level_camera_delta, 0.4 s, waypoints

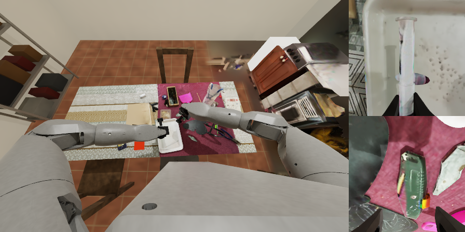R 101 804 334, 13 98 16, -75 -1 66, 51. L -100 805 193, -6 96 28, 98 0 18, 13. Base. Head 0 68. Camera 904, 0 93 38, 100 0 0

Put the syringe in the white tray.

R500500499500500500501 L508514514504500498494 B500500500
